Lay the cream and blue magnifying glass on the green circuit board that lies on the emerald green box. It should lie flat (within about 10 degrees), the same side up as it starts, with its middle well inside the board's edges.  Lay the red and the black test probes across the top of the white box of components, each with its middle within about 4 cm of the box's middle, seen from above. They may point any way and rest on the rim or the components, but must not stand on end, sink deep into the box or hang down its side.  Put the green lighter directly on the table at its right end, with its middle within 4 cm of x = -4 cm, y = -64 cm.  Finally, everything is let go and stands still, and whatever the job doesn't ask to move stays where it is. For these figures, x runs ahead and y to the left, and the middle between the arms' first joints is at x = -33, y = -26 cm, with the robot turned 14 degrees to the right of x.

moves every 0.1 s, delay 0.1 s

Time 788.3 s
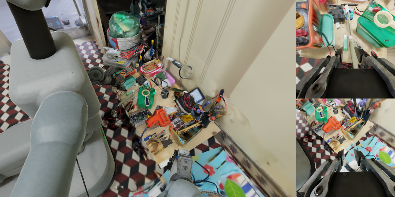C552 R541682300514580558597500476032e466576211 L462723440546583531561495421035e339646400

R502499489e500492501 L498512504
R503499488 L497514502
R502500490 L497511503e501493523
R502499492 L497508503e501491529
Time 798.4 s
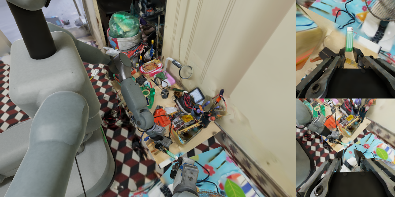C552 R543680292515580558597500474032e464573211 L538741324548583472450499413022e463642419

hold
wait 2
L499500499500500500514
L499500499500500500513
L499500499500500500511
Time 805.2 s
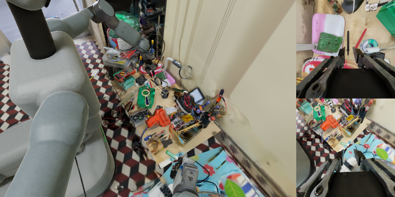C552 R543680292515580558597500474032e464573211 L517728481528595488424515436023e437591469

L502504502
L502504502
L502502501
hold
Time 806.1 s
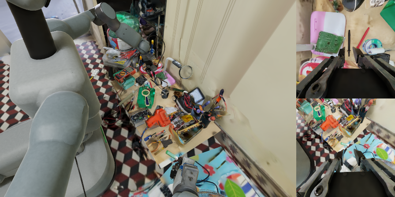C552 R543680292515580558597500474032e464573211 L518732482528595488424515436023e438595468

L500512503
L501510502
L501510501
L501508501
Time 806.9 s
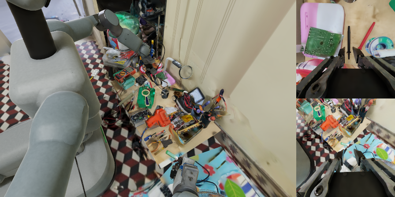C552 R543680292515580558597500474032e464573211 L518740482528595488424515437023e441601466

L500505500
L500502501500500500477
L501500501500500500477
L501500500500500500487
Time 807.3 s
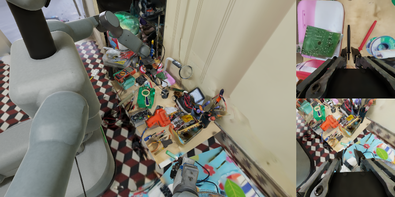C552 R543680292515580558597500474032e464573211 L518741483528595488424515437012e442603465

L500500500500500500491
L500500500500500500491
L500500500500500500491
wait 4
L502495496
L504489492
L506480487
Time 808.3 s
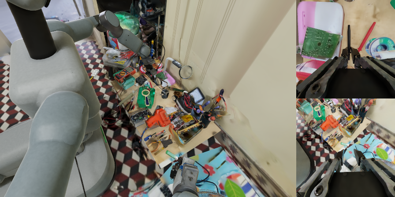C552 R543680292515580558597500474032e464573211 L519740481528595488424514437010e442601465

L506475484
L505471480
L503470479499501500491
L499472480498502501491
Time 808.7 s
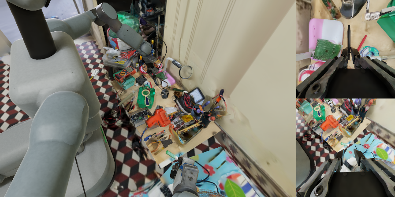C552 R543680292515580558597500474032e464573211 L521730475528595488424514436010e439593468

L495475482e484484508
L491476481499502501491e480486509
L491475477
L489477474498503500491
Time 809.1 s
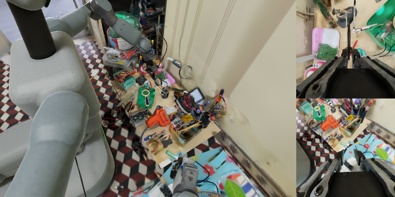C552 R543680292515580558597500474032e464573211 L518720467526595486423512438010e433586471

L486480473498503500491
L482485472499503501491
L482487471499503501491
L483489469498503501491e483497505
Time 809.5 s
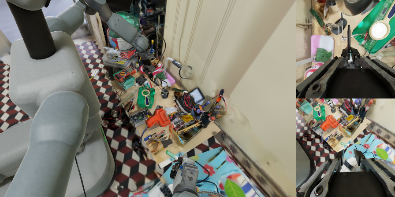C552 R543680292515580558597500474032e464573211 L512713457526595483421510440010e427580473

L484491469498503501491e483500504
L486492466498503500491
L487493465499504500491
L488494466499504501491
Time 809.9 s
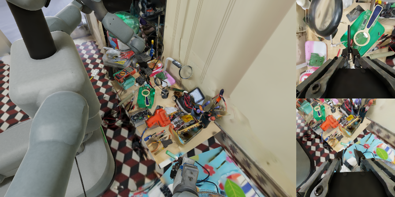C552 R543680292515580558597500474032e464573211 L506710444524595480418508443010e421579474

L489495466499503501491
L491496466499502500491e497504501
L491497464498503500491e499506501
L491499463498503501491
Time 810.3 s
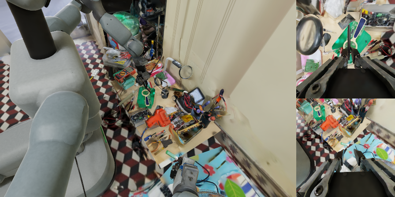C552 R543680292515580558597500474032e464573211 L502708431522595478416507446010e421579474

L492500464499503501491
L494501463499503501491
L493503464498503501491
L494504464498503501491
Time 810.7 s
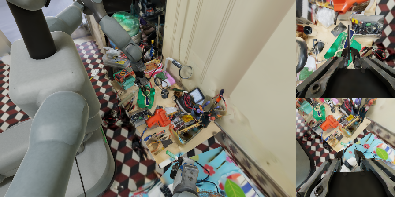C552 R543680292515580558597500474032e464573211 L500708419521595476415505448010e423581474

L495506465499503501491
L496508465499503501491
L495510466498502501491
L496515468498502501491e526506490
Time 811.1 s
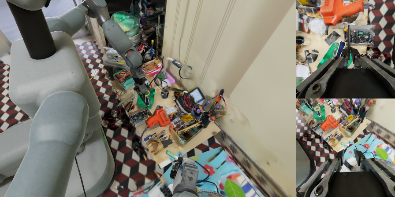C552 R543680292515580558597500474032e464573211 L498711403519594472412503452010e431585471

L496518471499502501491e529506488
L496513486
L497515493
L499518494500501501491
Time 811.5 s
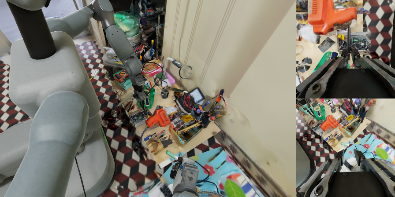C552 R543680292515580558597500474032e464573211 L497716393517594471411502454010e439587468

L498518492e517506492
L499514496e514501492
L499512499
L500511501
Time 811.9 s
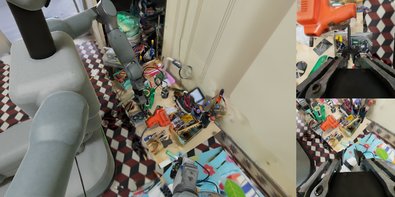C552 R543680292515580558597500474032e464573211 L497722390516594470411501454010e444590466

L499510500
L499508501
L499507500e508497495
L499507501e509496495
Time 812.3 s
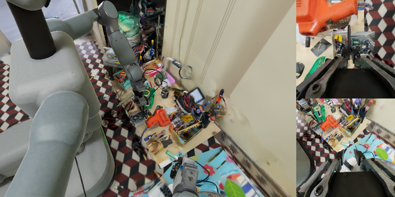C552 R543680292515580558597500474032e464573211 L497725389516594470411501454010e445592465

L500506502
L501506502
L500504501
L499502501
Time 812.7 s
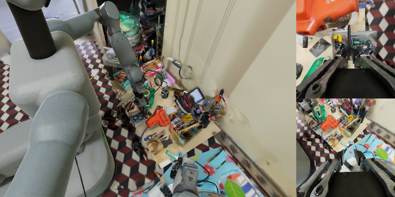C552 R543680292515580558597500474032e464573211 L497728389516594470411501454010e448591463

hold
hold
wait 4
L500500500500500500514
L500500500500500500513
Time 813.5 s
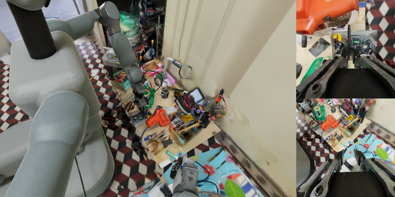C552 R543680292515580558597500474032e464573211 L497728390516594470411501454010e448592463

L500500500500500500511
hold
hold
hold
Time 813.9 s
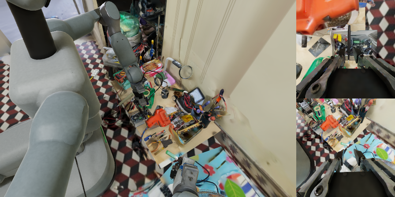C552 R543680292515580558597500474032e464573211 L497728390516594470411501454022e448592463

hold
L499491504
L497483507
L497475514
L496472519500501501500
L498474525501502502500
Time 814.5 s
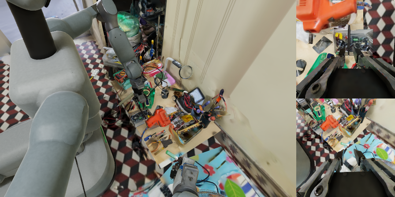C552 R543680292515580558597500474032e464573211 L496722392516594470411500454022e445587465

L499477528
L500481532501501502500
L500485534501501503500
L504488537501501502500
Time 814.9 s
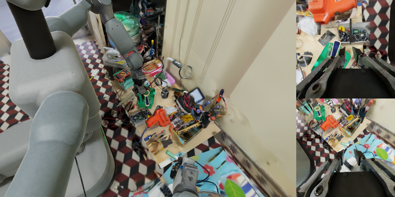C552 R543680292515580558597500474032e464573211 L494713403512595470410497457022e438577468

L504491538501501502500
L504493539502501502500
L505494538502502502500
L507496538
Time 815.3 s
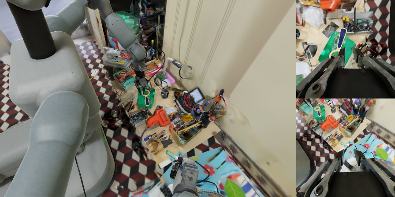C552 R543680292515580558597500474032e464573211 L495709419507595471409494460022e434572469

L508497539501501501500e494502503
L508499539501501502500e497505502
L511500537501501502500
L513502536501502502500
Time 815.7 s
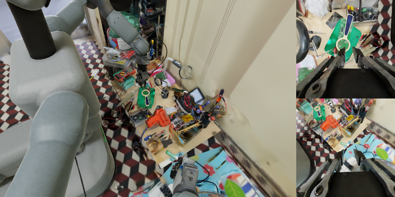C552 R543680292515580558597500474032e464573211 L497708433503596471408492462022e433572469

L514504537502502502500
L514507537502501502500
L514508536501501502500e511518497
L515511534502502503500e513522496
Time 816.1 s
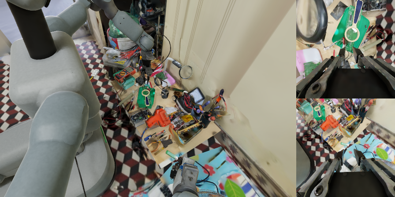C552 R543680292515580558597500474032e464573211 L502709447499596472407489465022e438575468

L518512532501502502500
L520515529501501502500
L518518531502500502500
L511512517
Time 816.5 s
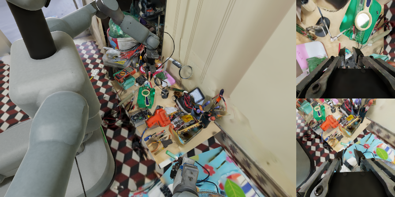C552 R543680292515580558597500474032e464573211 L509715459494596474406486469022e446584465

L508514512501500501500
L508518508
L508520507
L504511506
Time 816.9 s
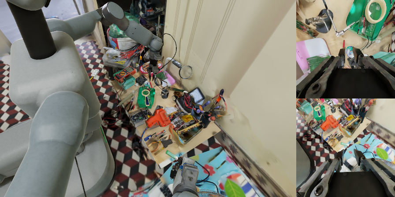C552 R543680292515580558597500474032e464573211 L513721464493597475406485469022e452592461

L502509502500500500500
L503510499
L502511498
L501509499
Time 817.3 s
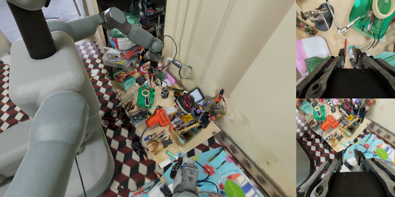C552 R543680292515580558597500474032e464573211 L514726465493597475406485470022e454596459

L501507499
L502506498
L502505498
L502506499
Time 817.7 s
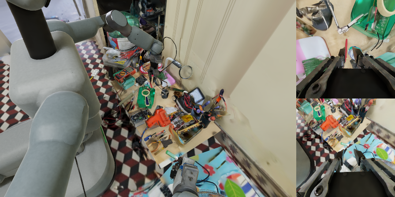C552 R543680292515580558597500474032e464573211 L514728465493597475406485469022e455599458

L502506499e500511498
L501504498
L501501498
hold
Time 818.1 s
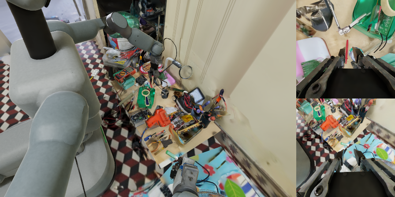C552 R543680292515580558597500474032e464573211 L515730464493597475406485470022e455602457

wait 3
L499509499503503502500
L499516498504505503500
L499514496503504503500
L498511500
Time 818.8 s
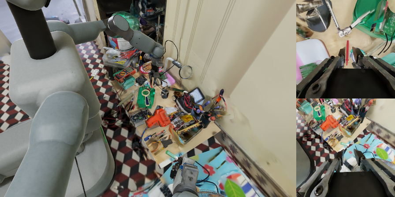C552 R543680292515580558597500474032e464573211 L515733464490597478405484472022e457604455

L500510500
L500510498
L501508498
L501507498
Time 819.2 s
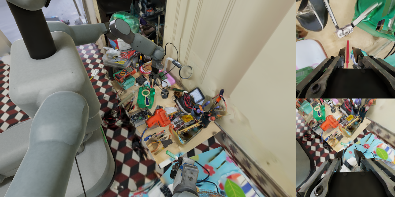C552 R543680292515580558597500474032e464573211 L514738463488597480405483473022e459608452

L501506497
L502506497
L502506497
L501504498
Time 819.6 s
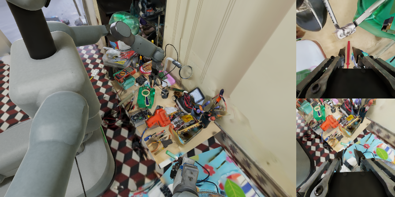C552 R543680292515580558597500474032e464573211 L514740463488597480405483473022e460610450

L501502498500500500478
L502500498500500499478
L501500498499500499488
L500500499499500500491
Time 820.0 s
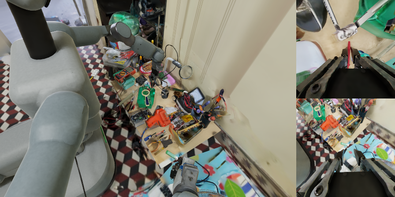C552 R543680292515580558597500474032e464573211 L515741463489597480405484473010e460611450

L501500499500500500491
L502500499500500500491
hold
hold
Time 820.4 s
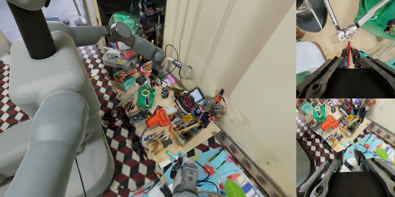C552 R543680292515580558597500474032e464573211 L515741462489597480405483473010e460611450

hold
hold
L502493503
L505487506
L510476509500501499491
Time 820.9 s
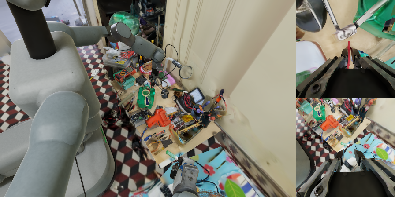C552 R543680292515580558597500474032e464573211 L514741462488597480405483473010e460611450

L511469511
L508464507500502498491
L503464501500503498491
L495467493500503498491
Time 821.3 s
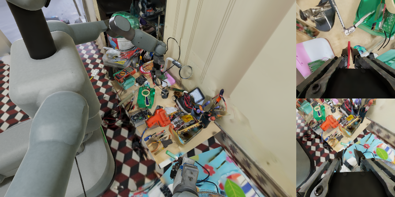C552 R543680292515580558597500474032e464573211 L518728466489597480404484475010e458602454

L490469487500503498491
L483473481e473470522
L482475478499501499491e471475521
L484478472498500498491
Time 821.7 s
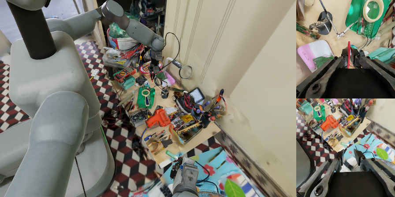C552 R543680292515580558597500474032e464573211 L514717463491598481404486477010e452589461

L483480473499500498491
L481483472499500498491
L479485472500499499491
L481488470500499499491
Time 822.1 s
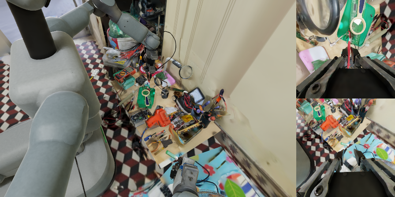C552 R543680292515580558597500474032e464573211 L506709452494598479404489475010e440580467

L483489468499499498491e477496509
L484491467499498499491e478500509
L488492464499498498491
L491494463500498498491
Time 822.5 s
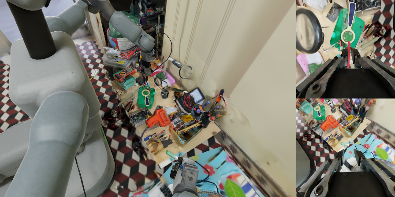C552 R543680292515580558597500474032e464573211 L500705440497598479404491472010e432578471

L491495464499498499491
L493497463499498498491
L494498464
L493500462499498499491
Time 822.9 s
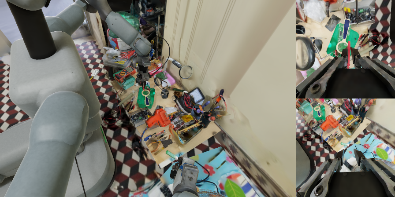C552 R543680292515580558597500474032e464573211 L497704427501598479405494468010e429577471

L495501463500497499491
L495502463500498499491
L496503462499498499491
L496504464499498499491
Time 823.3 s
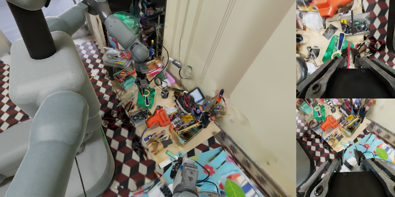C552 R543680292515580558597500474032e464573211 L495704411503598479407495464010e432580471

L496505464500498499491e517504494
L497507463500497498491e521503492
L496509466
L494511467500498499491
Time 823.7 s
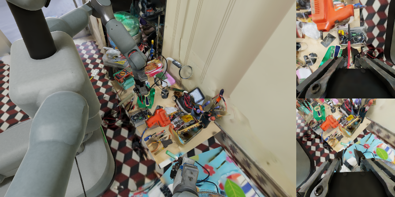C552 R543680292515580558597500474032e464573211 L495706397507597479409498459010e439583468

L497511466500497499491
L496515468500498499491e527505485
L497519472500499499491
L496513485
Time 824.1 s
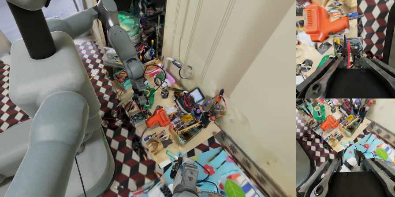C552 R543680292515580558597500474032e464573211 L495711383510597479410500456010e448587463

L498514490500499500491
L501518492e519500487
L497519490500499500491e523496484
L500512499
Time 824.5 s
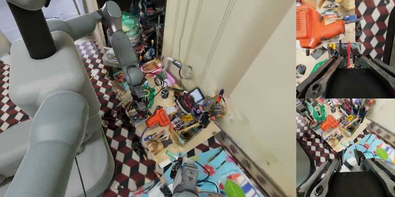C552 R543680292515580558597500474032e464573211 L494718377511597478411500454010e453591460

L500510501
L500511499e514494489
L499512499e518490486
L501509503
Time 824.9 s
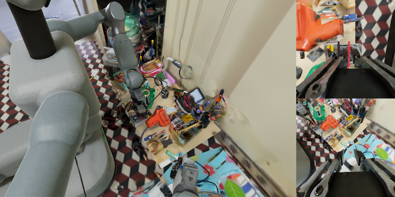C552 R543680292515580558597500474032e464573211 L493722376511597478411500454010e458590456

L501507504
L500506501e512492489
L500507500e514490487
L501507503
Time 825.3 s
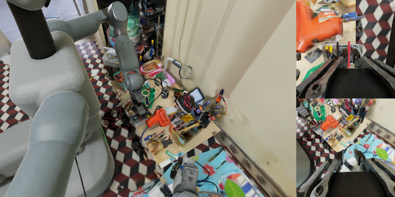C552 R543680292515580558597500474032e464573211 L493724375511597478411499454010e462588452

L501506504
L500503501
Le504496496
Le504496496
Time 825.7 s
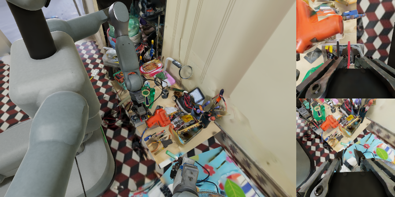C552 R543680292515580558597500474032e464573211 L494726376511597479411500454010e464587451

L501500503
L501500503
L500500502
hold
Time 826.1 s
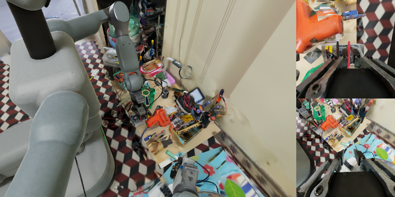C552 R543680292515580558597500474032e464573211 L494726376511597479411500454010e465586450

hold
hold
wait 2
L500500499500499500514
L500500499500499500513
